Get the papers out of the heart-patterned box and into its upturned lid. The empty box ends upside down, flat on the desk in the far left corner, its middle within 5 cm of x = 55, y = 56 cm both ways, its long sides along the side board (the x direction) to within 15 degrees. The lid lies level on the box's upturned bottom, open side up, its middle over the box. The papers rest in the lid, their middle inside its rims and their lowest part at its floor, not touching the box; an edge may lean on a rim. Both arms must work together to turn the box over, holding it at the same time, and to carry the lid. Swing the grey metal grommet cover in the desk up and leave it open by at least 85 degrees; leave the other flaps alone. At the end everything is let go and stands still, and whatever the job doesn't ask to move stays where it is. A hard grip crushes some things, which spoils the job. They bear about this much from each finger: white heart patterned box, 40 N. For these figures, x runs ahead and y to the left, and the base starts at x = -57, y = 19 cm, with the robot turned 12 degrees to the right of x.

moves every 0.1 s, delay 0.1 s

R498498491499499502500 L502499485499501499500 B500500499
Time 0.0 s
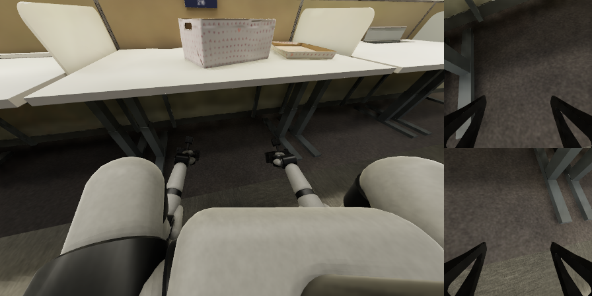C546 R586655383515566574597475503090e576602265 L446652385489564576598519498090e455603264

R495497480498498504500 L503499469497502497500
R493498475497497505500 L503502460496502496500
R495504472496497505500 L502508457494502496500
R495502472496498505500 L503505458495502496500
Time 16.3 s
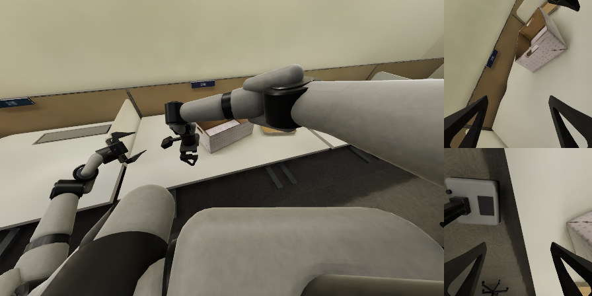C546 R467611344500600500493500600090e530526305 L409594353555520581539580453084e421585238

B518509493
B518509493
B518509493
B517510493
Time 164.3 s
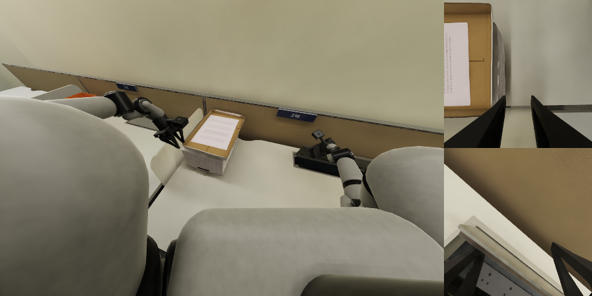C546 R648637384508565575586458527091e601586271 L460594342542589485466500406035e421521266

R494500513
R493500510
R491501509
R491503510
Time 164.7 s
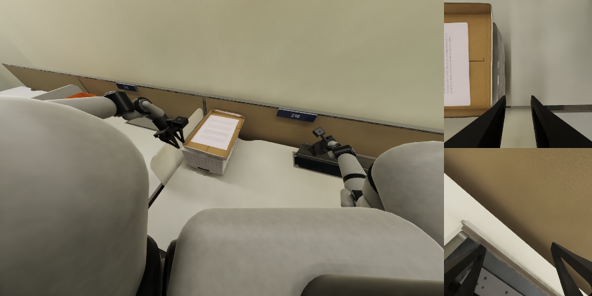C546 R650635387508565575586458527091e601582275 L460594342542589485466500406035e421521266

R491504510
R490503509
R490502508
R490503507
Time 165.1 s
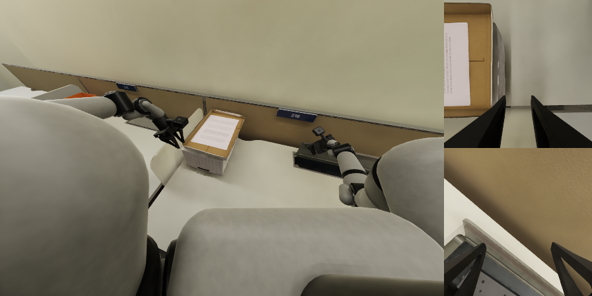C546 R651636389508565575587458527091e601580279 L460594342542589485466500406035e421521266

R490504505
R489504505
R489504504
R489504503
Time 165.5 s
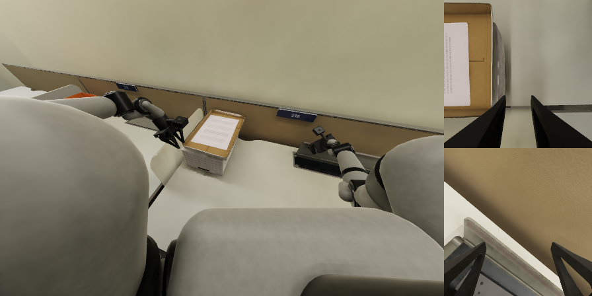C546 R651636390509565575587458527091e601579280 L460594342542589485466500406035e421521266

R488504503
R489505503
R491503502
R495501501
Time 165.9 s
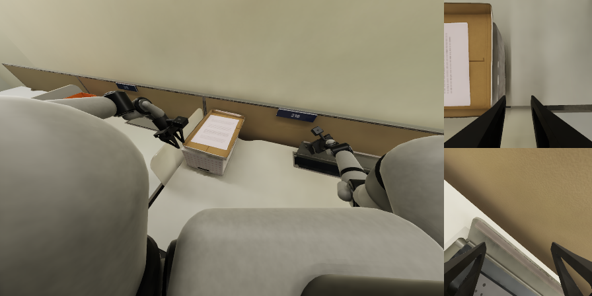C546 R648637391507565575587459528091e600579280 L460594342542589485466500406035e421521266

hold
hold
hold
R499495494
R498491489
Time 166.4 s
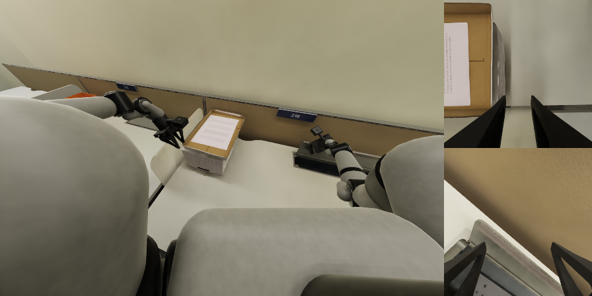C546 R647635391507565576587458528091e601581278 L460594342542589485466500406035e421521266

R500486478
R504484468
R500485463
R496490463
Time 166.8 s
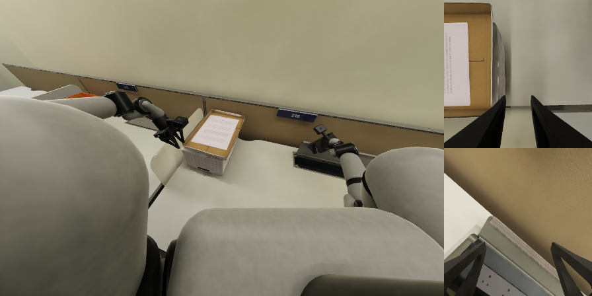C546 R646627383507564577587458527091e603587266 L460594342542589485466500406035e421521266

R494495465
R497499476
R497499481
R496497482
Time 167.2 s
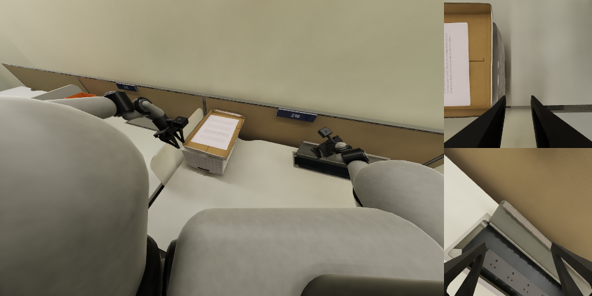C546 R644625373507565576587459528091e604592254 L460594342542589485466500406035e421521266

R496497482
R496500484
R497500487
R498499490
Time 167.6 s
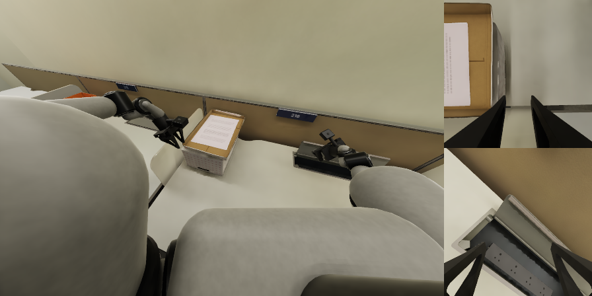C546 R642624367507565576587459528091e604594249 L460594342542589485466500406035e421521266

R499498491
R499499491
R498499491
R499499492
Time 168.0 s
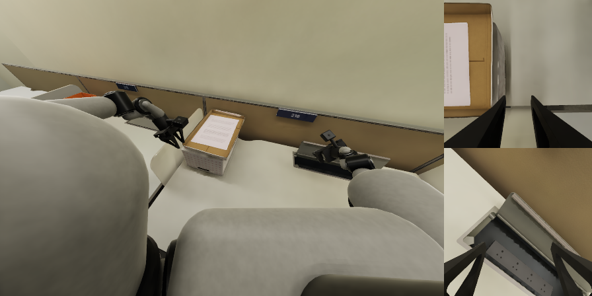C546 R641623365507565576587458528091e603594246 L460594342542589485466500406035e421521266

R500499494
R500499497
hold
hold
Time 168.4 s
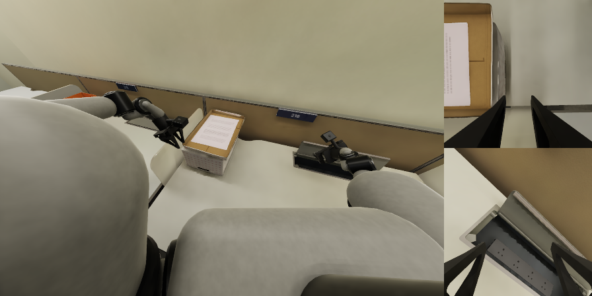C546 R641623363506565576587459528091e603595245 L460594342542589485466500406035e421521266

hold
hold
hold
hold
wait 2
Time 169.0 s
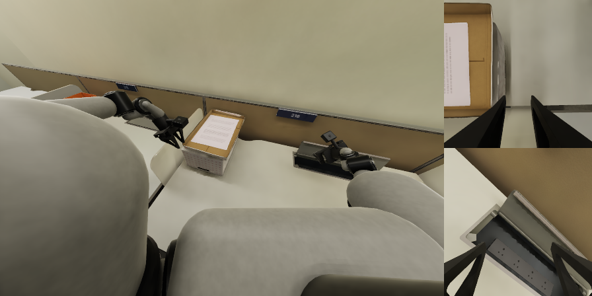C546 R641623363506565576587459528091e603595244 L460594342542589485466500406035e421521266

hold
hold
hold
hold
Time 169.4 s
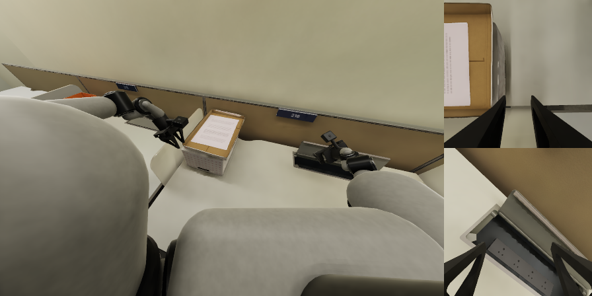C546 R641623363506565576587459528091e603595244 L460594342542589485466500406035e421521266

hold
hold
hold
hold
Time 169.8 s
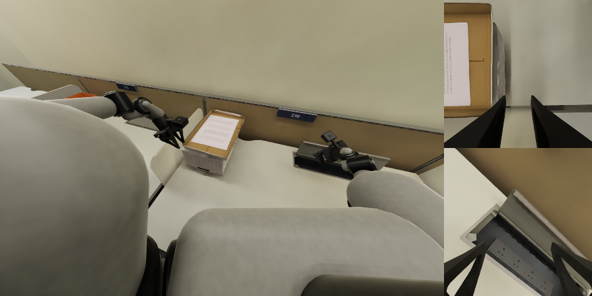C546 R641623363506565576587459528091e603595244 L460594342542589485466500406035e421521266

done
